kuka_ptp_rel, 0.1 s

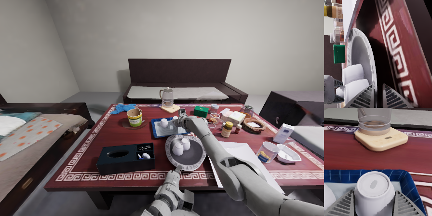R joints -17 -1 -16 -67 13 -42 -6, 818 -99 50, 82 14 -56, 16 -99 0, 62. L joints 52 35 74 -126 86 52 -29, 404 -80 32, 82 -38 -42, -38 18 -91, 11. Base. Camera 36 24 624, 87 0 -50, 1 -100 1

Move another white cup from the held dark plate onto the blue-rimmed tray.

R: PTP_REL {A1 -0.05, A2 0.01, A3 -0.08, A4 0.22, A5 -0.04, A6 0.47, A7 0.07}
R: GRIP(83.8)
L: GRIP(28.5)
